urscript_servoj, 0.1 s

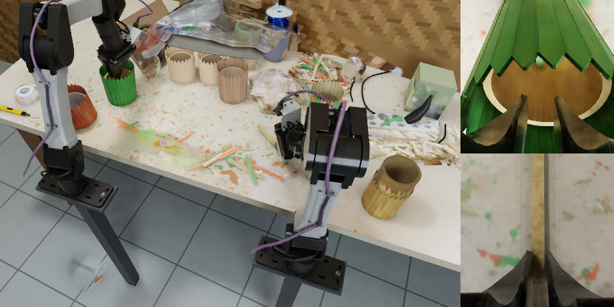R joints 10 92 27 25 -33 -24, 322 -170 32, 54 65 -53, 77 -64 0, 9. L joints 10 114 95 -64 2 29, 371 386 101, 13 -2 -99, -32 -95 -2, 20. Camera -362 -270 852, 58 21 -79, 34 -94 0
servoj([0.1760, 1.6054, 0.4772, 0.4421, -0.5741, -0.4160]) # right
rq_move(229) # right
servoj([0.1728, 1.9931, 1.6535, -1.1090, 0.0432, 0.5051]) # left
rq_move(197) # left

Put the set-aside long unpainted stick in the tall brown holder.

servoj([0.1550, 1.3545, 0.5981, 0.0551, -0.5112, -0.4948]) # right
rq_move(255) # right
servoj([0.1676, 1.8886, 1.6582, -1.1373, 0.0359, 0.4991]) # left
rq_move(198) # left
